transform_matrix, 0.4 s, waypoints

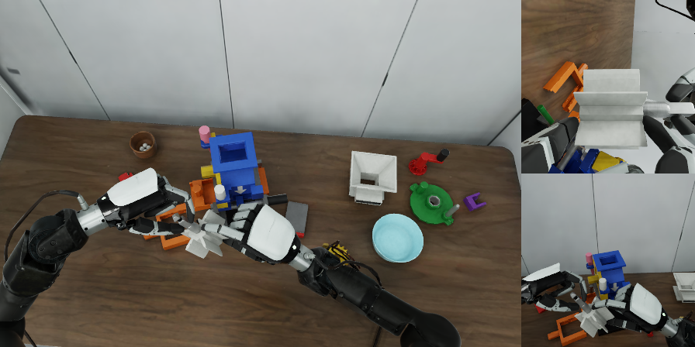R 349 52 196, 22 86 -47, 2 48 88, 62, tips -11 115 183, -8 196 178, -16 123 108, -30 128 112, -51 130 118. L 355 105 250, -36 -70 -61, 59 -68 44, 12, tips 43 145 166, 42 175 161, 39 129 100, 54 131 101, 76 130 103. Camera 102 -56 1005, 44 4 -90, 8 -100 0
right matrix: -0.976 0.023 0.216 0.349 0.201 0.477 0.856 0.052 -0.084 0.879 -0.470 0.196; gripper: 0.062; thumb: -0.011 0.115 0.183; index: -0.008 0.196 0.178; middle: -0.016 0.123 0.108; ring: -0.030 0.128 0.112; little: -0.051 0.130 0.118
left matrix: 0.725 0.586 -0.361 0.355 0.202 -0.683 -0.702 0.105 -0.658 0.436 -0.614 0.250; gripper: 0.012; thumb: 0.043 0.145 0.166; index: 0.042 0.175 0.161; middle: 0.039 0.129 0.100; ring: 0.054 0.131 0.101; little: 0.076 0.130 0.103

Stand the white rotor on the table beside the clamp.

right matrix: -0.976 0.020 0.218 0.350 0.202 0.469 0.860 0.052 -0.085 0.883 -0.462 0.198; gripper: 0.076; thumb: -0.012 0.113 0.183; index: -0.009 0.200 0.178
left matrix: 0.724 0.585 -0.364 0.354 0.202 -0.685 -0.700 0.105 -0.659 0.433 -0.615 0.250; gripper: 0.005; thumb: 0.044 0.145 0.166
